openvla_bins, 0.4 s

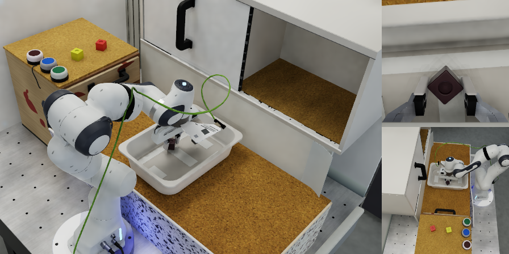R -78 66 1812, -17 66 73, 74 -40 54, 45. Camera 1254, 5 -77 -64

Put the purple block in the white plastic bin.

128 131 131 128 128 128 0
